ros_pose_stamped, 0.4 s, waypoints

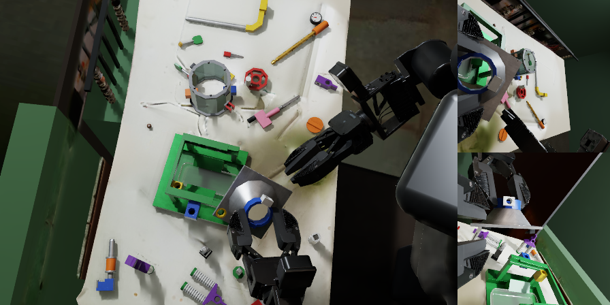R 242 -66 189, 63 74 -24, 36 -55 -75, 27. L 291 28 208, 37 -83 -41, -93 -33 -18, 52. Camera 304 198 1105, 8 -29 -96, -97 -26 0
right_pose: {position: {x: 0.2417, y: -0.0662, z: 0.1889}, orientation: {x: -0.788, y: 0.009, z: -0.394, w: 0.472}}
right_gripper: {position: 0.0271}
left_pose: {position: {x: 0.2913, y: 0.0279, z: 0.2084}, orientation: {x: 0.655, y: -0.524, z: 0.485, w: 0.248}}
left_gripper: {position: 0.0520}

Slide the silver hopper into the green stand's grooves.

right_pose: {position: {x: 0.2362, y: -0.0590, z: 0.1895}, orientation: {x: -0.784, y: 0.014, z: -0.380, w: 0.491}}
right_gripper: {position: 0.0269}
left_pose: {position: {x: 0.2908, y: 0.0325, z: 0.2092}, orientation: {x: 0.657, y: -0.508, z: 0.498, w: 0.251}}
left_gripper: {position: 0.0348}
